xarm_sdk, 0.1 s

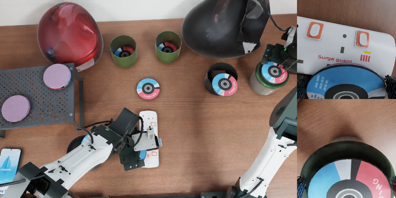R 450 -463 113, 15 -7 -99, -43 -90 0, 91. L 183 47 44, -3 -37 -93, -98 -15 9, 91. Camera 42 10 909, 36 0 -93, -4 -100 -1
right.set_servo_cartesian([449.7, -463.1, 112.5, 180.0, -9.9, -25.7])
right.set_gripper_position(847)
left.set_servo_cartesian([183.3, 47.3, 43.9, 174.6, -21.1, -79.4])
left.set_gripper_position(846)

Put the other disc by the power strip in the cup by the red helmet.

right.set_servo_cartesian([449.1, -463.6, 109.9, 179.8, -9.9, -25.8])
right.set_gripper_position(850)
left.set_servo_cartesian([183.3, 47.3, 43.8, 174.6, -21.1, -79.4])
left.set_gripper_position(850)
